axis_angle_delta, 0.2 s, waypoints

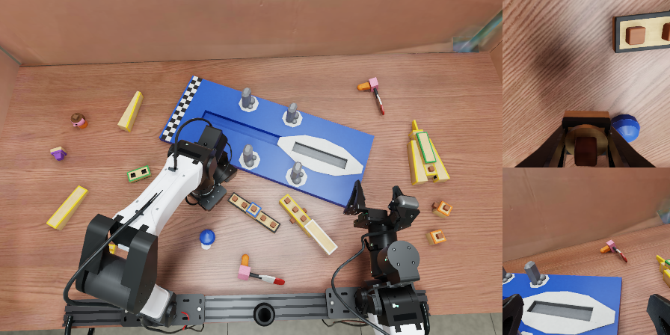R 243 -261 193, 99 -11 -7, -13 -97 -19, 94. L 263 141 83, -5 3 -100, -69 -73 1, 31. Camera 32 32 909, 36 -1 -93, -4 -100 0

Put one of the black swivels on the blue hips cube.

right position: 0.0 0.0 0.0; rotation: 0.24 -0.97 -0.10 0.1
left position: -0.3 -3.3 2.1; rotation: -0.23 -0.55 0.80 4.5; gripper: 1.8
